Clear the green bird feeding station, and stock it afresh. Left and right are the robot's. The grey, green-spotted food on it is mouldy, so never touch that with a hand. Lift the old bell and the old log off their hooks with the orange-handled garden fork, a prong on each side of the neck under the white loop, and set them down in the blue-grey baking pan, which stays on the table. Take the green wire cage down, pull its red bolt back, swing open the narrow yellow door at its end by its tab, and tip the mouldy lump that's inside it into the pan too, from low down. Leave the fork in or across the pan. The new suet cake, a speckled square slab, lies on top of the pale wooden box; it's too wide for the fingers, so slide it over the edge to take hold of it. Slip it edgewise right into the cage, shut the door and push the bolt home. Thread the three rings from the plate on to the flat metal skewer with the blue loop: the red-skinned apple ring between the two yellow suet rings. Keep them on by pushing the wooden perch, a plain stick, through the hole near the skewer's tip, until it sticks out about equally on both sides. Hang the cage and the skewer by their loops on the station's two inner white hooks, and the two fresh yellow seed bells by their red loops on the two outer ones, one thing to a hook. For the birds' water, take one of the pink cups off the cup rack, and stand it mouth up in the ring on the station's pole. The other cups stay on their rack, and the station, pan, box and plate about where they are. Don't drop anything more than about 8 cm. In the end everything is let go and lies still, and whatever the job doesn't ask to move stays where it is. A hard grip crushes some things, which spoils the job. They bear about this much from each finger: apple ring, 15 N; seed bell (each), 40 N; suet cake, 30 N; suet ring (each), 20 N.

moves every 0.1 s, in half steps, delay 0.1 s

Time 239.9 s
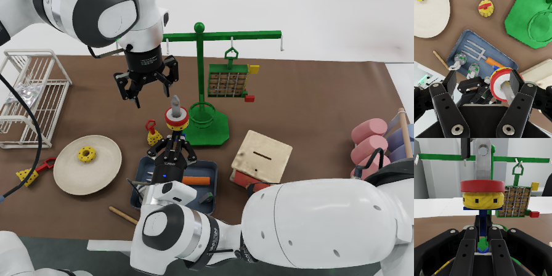C559 R480658352514499599599499486012e566588264 L465638358497600493588506548074e398580266

L434546491502506496500
L430548493502506496500
L422556498502506496500
L438544497500506496500
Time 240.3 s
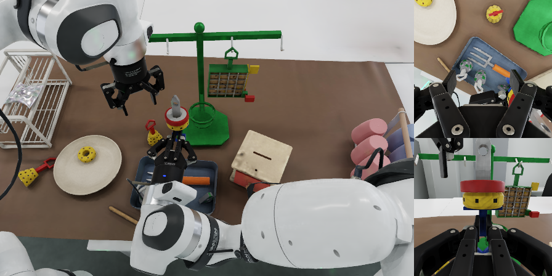C559 R480658352514499599599499486012e566588264 L456645358497600495588505548074e392580262

L434544497500506496500
L432546499502506496500
L422552502502506496500
L436540499502506496500
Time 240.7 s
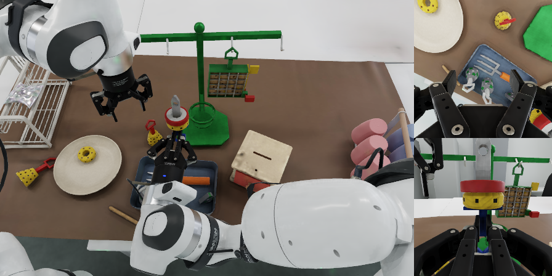C559 R480658352514499599599499486012e566588264 L447653359497600495588505547074e387580260

L434542497502504496500e476504465
L432544497502504496500e476504465
L422552500502504496500
L438538497502504496500
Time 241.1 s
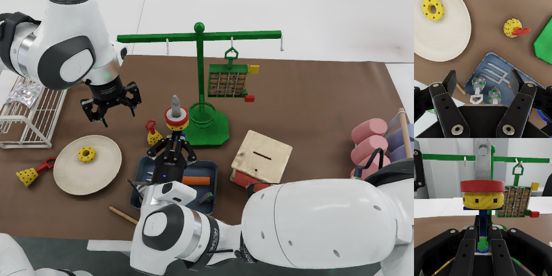C559 R480658352514499599599499486012e566588264 L438660360498600495588504547074e385580257

L436540497502504496500
L432542499504504496500
L422550502504504496500
L436538499502504496500
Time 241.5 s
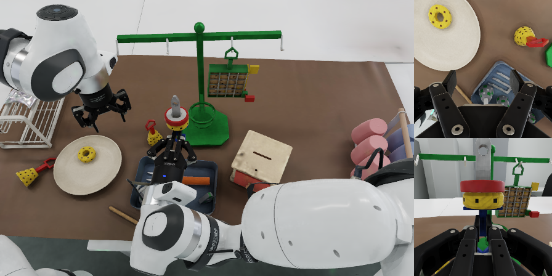C559 R480658352514499599599499486012e566588264 L430668361498600496588504547074e383581255

L434540497502504496500
L432542499502504496500
L424548501504504496500
L438536499502504496500
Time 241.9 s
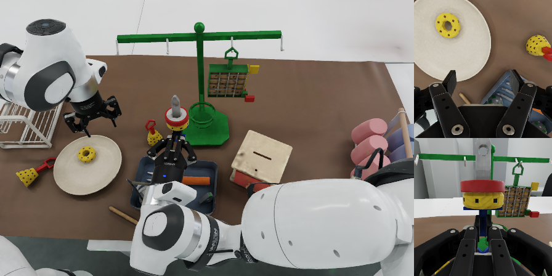C559 R480658352514499599599499486012e566588264 L421675361498600497588503547074e381581254

L434538499502504496500
L432540499504504496500
L422548502504504496500
L436536499
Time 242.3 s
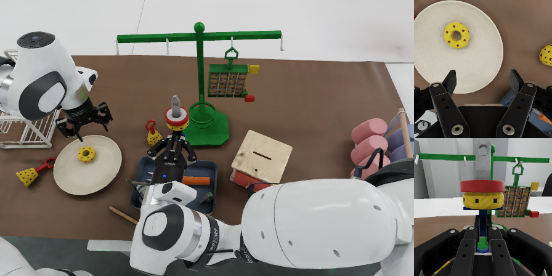C559 R480658352514499599599499486012e566588264 L412682362498600498589503546074e380581253

L436540499
L436542503
L434546505
L444540505502502498500
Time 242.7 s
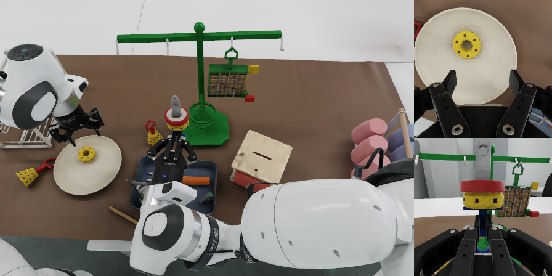C559 R480658352514499599599499486012e566588264 L404689362499600499589501546074e379581253

L452540506
L460538506
L462536508
L464534508
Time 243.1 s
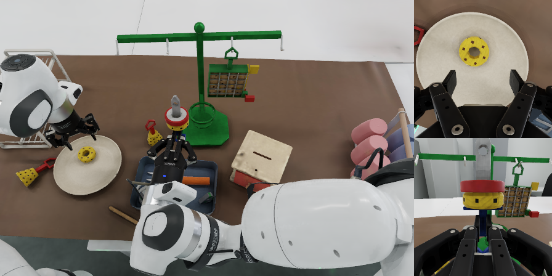C559 R480658352514499599599499486012e566588264 L400695362501600500589499546074e378582254

L464528510
L468522509
L472520507
L474520507
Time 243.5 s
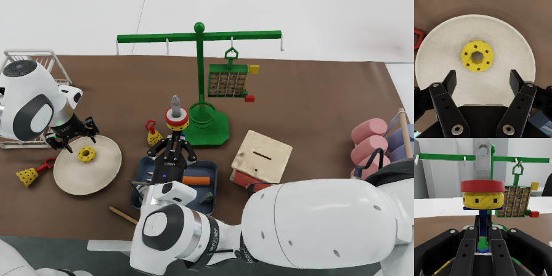C559 R480658352514499599599499486012e566588264 L398699362500600500589500546074e379581256

L476520507
L478520507
L478514507
L480510505
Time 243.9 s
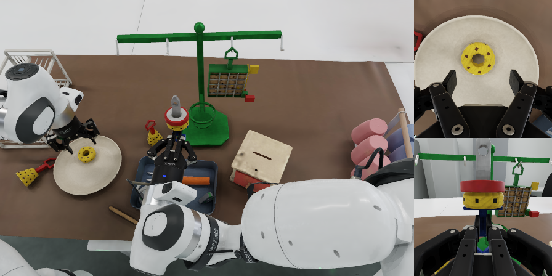C559 R480658352514499599599499486012e566588264 L397701362500600500589500546074e380581257

L480504507
L480502507
L480502507
L480502507
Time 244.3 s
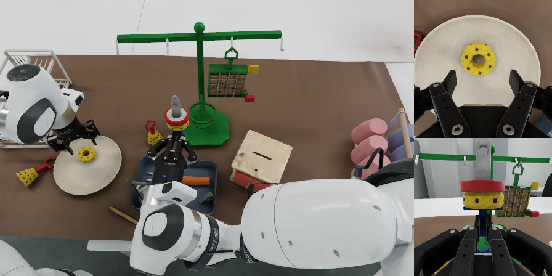C559 R480658352514499599599499486012e566588264 L397702362500600500589500545074e381581258

L482502507
L488500505
L496498504
L500498504e514498501
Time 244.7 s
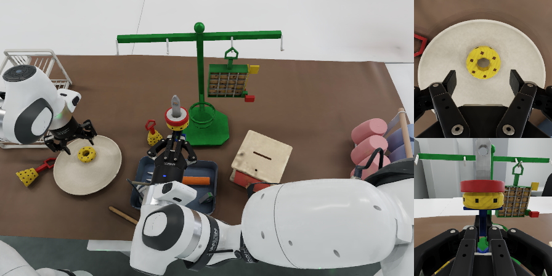C559 R480658352514499599599499486012e566588264 L395702362500600500589500545074e381581258

L502498504e512498501
L504498504
L508498504
L508498504
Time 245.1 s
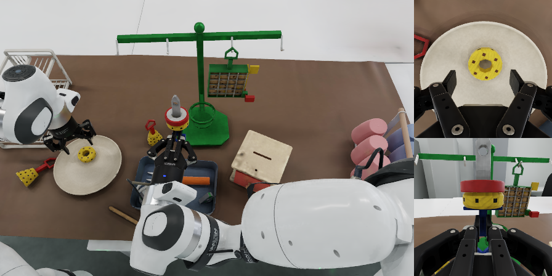C559 R480658352514499599599499486012e566588264 L394702362499600500589501545074e382581258

L506498502
hold
hold
hold
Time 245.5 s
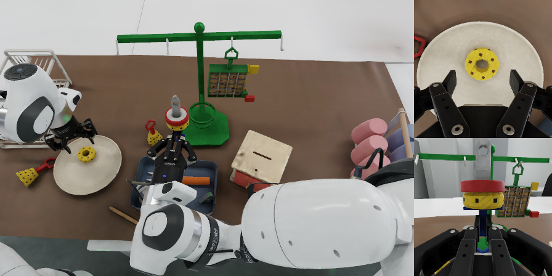C559 R480658352514499599599499486012e566588264 L395702363500600500589500545074e382581259

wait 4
L500510498
L500520498
L500542496
L500560498
L500568498
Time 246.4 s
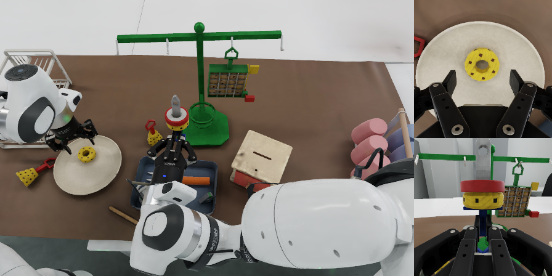C559 R480658352514499599599499486012e566588264 L395704363500600499589500545074e383581260

L498568496
L500554496
L502540496
L504524496
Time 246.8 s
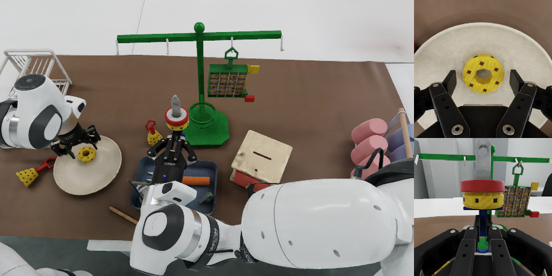C559 R480658352514499599599499486012e566588264 L394712363499600499589501545074e387580266

L506514496
L508508496
L508506496
L508506494504500498484
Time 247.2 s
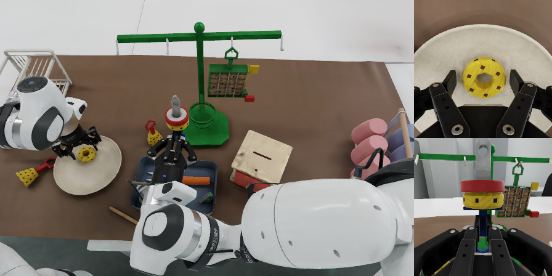C559 R480658352514499599599499486012e566588264 L394714363499600499589502545074e388580267

L508504494502500498484
L506500496502500498484
L504496498
L504496498
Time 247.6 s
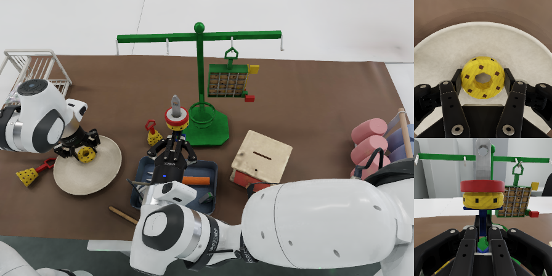C559 R480658352514499599599499486012e566588264 L394715363500600500589501545059e388581267

L504496498
L502496496
L502496498
L500496498
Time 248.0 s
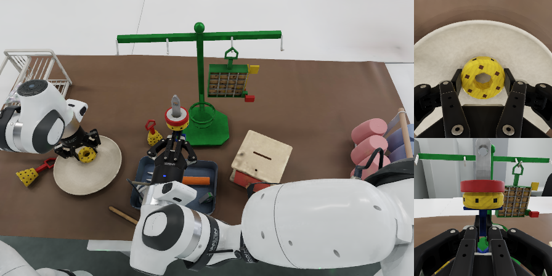C559 R480658352514499599599499486012e566588264 L395715363500600500589500545059e387581267

L498496500
L498490500
L498486500
L496468500
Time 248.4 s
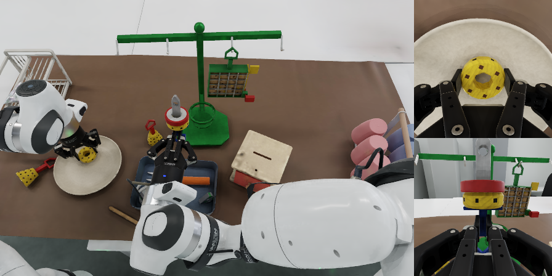C559 R480658352514499599599499486012e566588264 L395714363501600500589499545059e387580266

L496450498
L494432498
L490418500
L486422505498500508500
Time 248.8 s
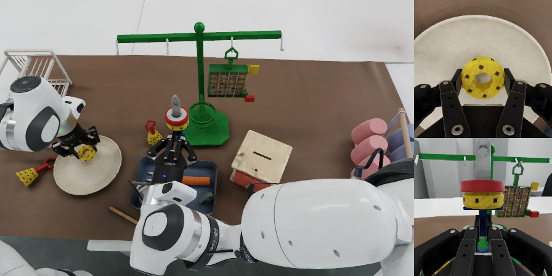C559 R480658352514499599599499486012e566588264 L397709362504600500589497545059e384581262

L482434505498498508500
L478458505498498510500
L476476505499498512500
L476488505499498512500
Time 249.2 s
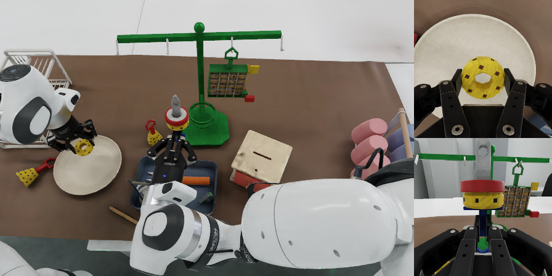C559 R480658352514500599599499486012e566588264 L398701362506600501589495545059e380581256

L476492505499498512500
L476494505499498512500
L476494505499498512500
L480494505498500510500
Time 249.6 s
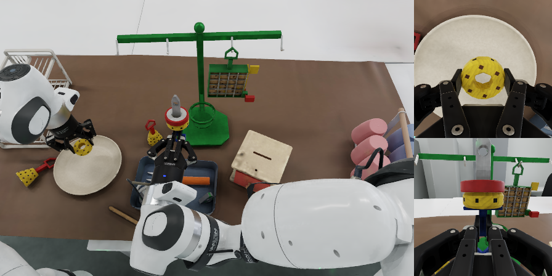C559 R480658352514500599599499486012e566588264 L397700362504600501589496545059e380581255

L486496507498500508500
L492498506
L496502504
L498506504
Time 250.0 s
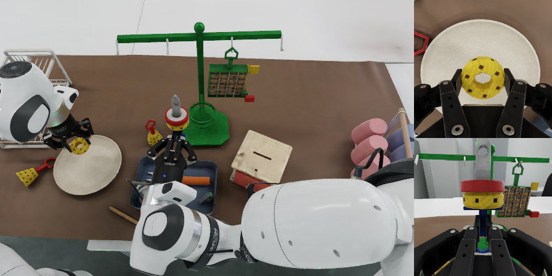C559 R480658352514500599599499486012e566588264 L395699362501600501589499545059e380581255

L498506502
L498506502
L500504504
hold
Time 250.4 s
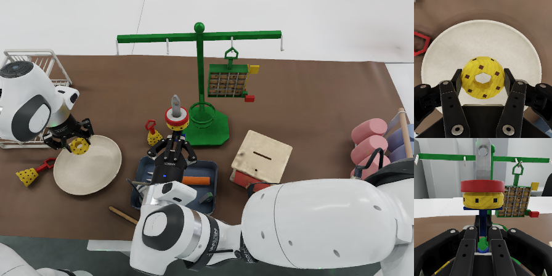C559 R480658352514500599599499486012e566588264 L395699362500600500589500545059e381581256

hold
hold
hold
hold
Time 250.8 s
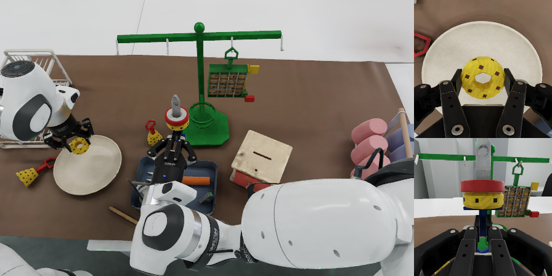C559 R480658352514499599599499486012e565588264 L395700363499600500589501545059e381581257

R500500498506500500490
R500500498510498500490
R500500498520498497490
R496500496528496497490
R492500494530494499490
R490504492528492499490
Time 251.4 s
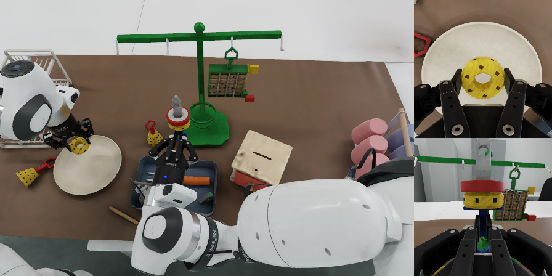C559 R482658352516493598599498484012e564589265 L395700363499600500589501545059e381581257

R490500492522492501490
R490496494516492503490
R492490496512492503490
R490488496510492504490
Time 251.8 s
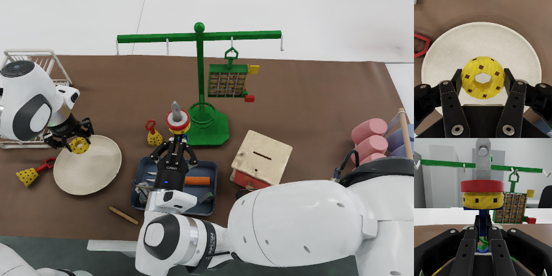C559 R482660352516486598599497484012e560592266 L395699363499600500589501545059e381581257

R492488496508492504490
R494492498506494504490
R500496498504496502490
hold
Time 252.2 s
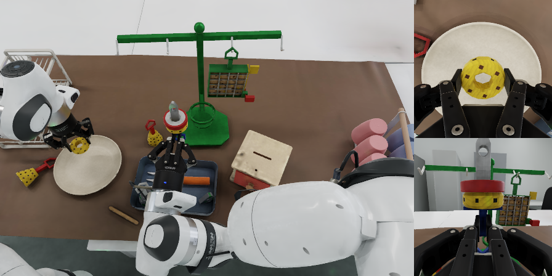C559 R480658352513484598599499486012e560592266 L395699363499600500589501545059e381581257

R504502498
R504502498
hold
hold
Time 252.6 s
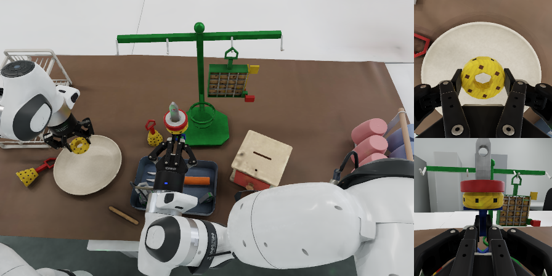C559 R480658352513483598599499487012e560592266 L395699363499600500589501545059e381581256

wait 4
L512488495500498498500
L522474495500496498500
L544444492500490498500
L563416487498486498500
L581390484498482498500
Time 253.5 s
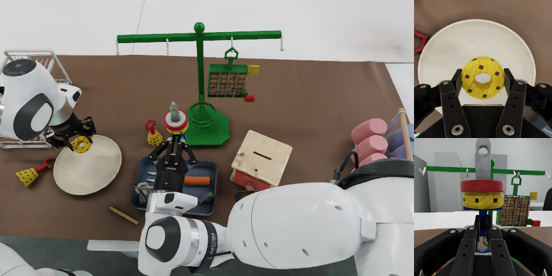C559 R480658352513483598599499487012e560592266 L398697363499600501588500547059e381581255

L589374484498480498500
L591368486498478498500
L591368486498478500500
L591370486498478500500
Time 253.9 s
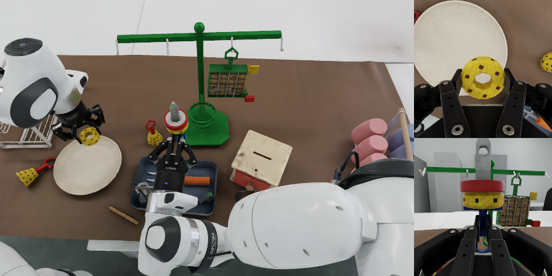C559 R480658352513483598599500487012e560592265 L412680361500600501584499554059e379582249

L591374486496478500500
L592376488496478500500
L592376488496478500500
L596380490496478502500
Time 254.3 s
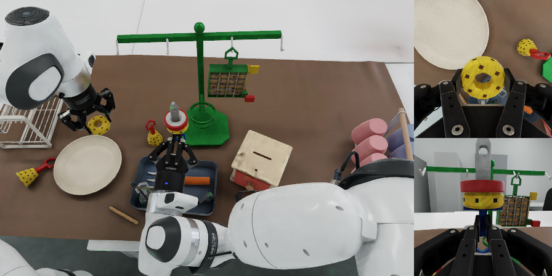C559 R480658351513483598599499487012e560592265 L426661358501600502578498562059e379582246

L600384490496478502500e547488526
L610394491494478502500e558486537
L616404495494478502500
L622414501492476504500
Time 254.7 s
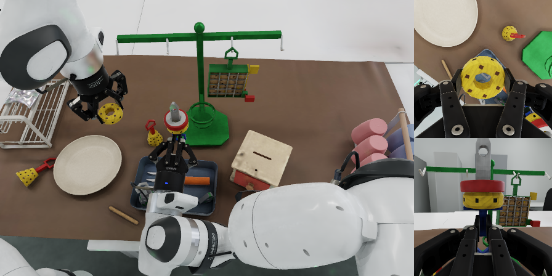C559 R480658351513483598599499487012e560592265 L441643354502600503572496569059e382581247

L624420502492476504500
L630422502492476504500
L634420502492478502500
L630424500492478502500
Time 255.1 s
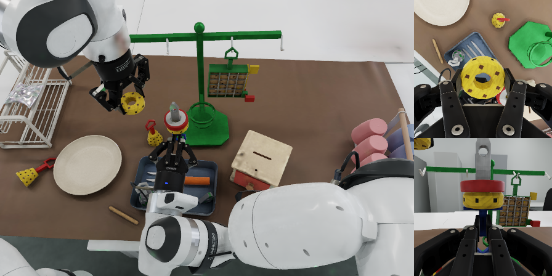C559 R480658351513483598599499487012e560592265 L458630352501600503564497576059e390580252

L626428500492480502500
L602452503492482502500
L578474506492486502500
L554492510492490502500
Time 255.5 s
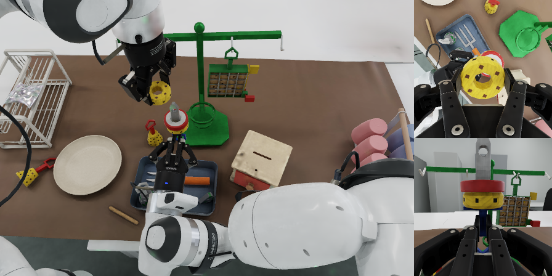C559 R480658351513483598599499487012e560592265 L474620350501600504558497582059e398579260

L532508509492492502500
L520516505492494502500
L514520503492496502500
L512522501494496500500
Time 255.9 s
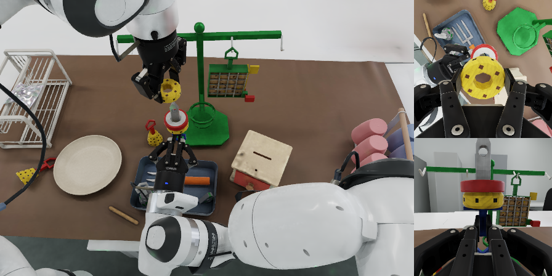C559 R480658351513483598599499487012e560592265 L478620351500600503556498583059e401580263

L512524501494496500500
L512528499494496500500
L510526502494496500500
L510524502494496500500
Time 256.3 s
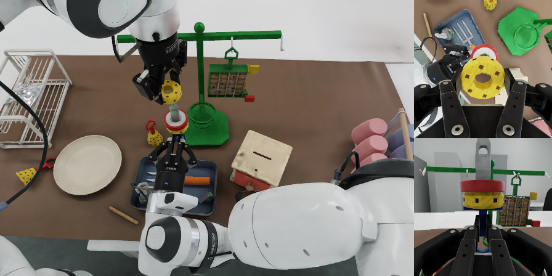C559 R480658351513483598599499487012e560592265 L479621351500600502556499583059e401580263

L512520501496496500500
L512518503
L512516503
L512516503
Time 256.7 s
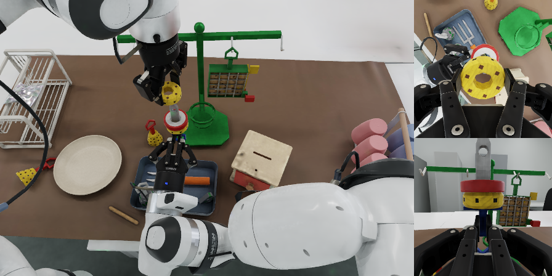C559 R480658351512483598599499487012e560592265 L479622351499600501556499583059e402580264

L510516502
L508512502
L504506502
hold
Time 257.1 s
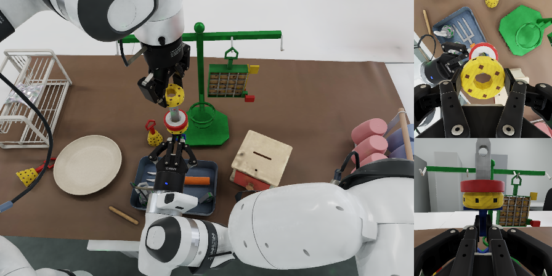C559 R480658351512483598599499487012e560592265 L480624351499600500555500584059e403580264

L498496500
L498494500
L498494500
L498494500
L498494500
L498494500
L498494500
L498494500
L496496498
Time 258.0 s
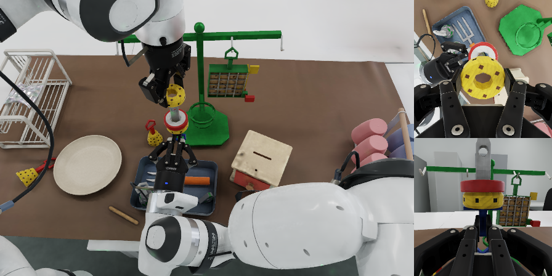C559 R480658352512483598599499487012e560592265 L480624351500600500555500584059e403580265

hold
hold
hold
hold
